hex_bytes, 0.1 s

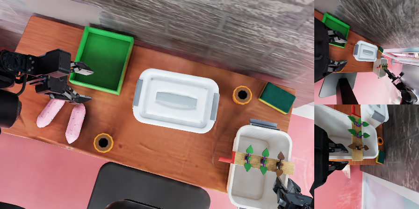R 370 934 -73, -1 82 57, 97 14 -19, 28. L -178 761 182, 65 76 -2, -3 0 -100, 60. Camera 1049, 0 99 17, 100 0 0

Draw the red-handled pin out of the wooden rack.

8008057FE800800800B7C80080080080080080070B
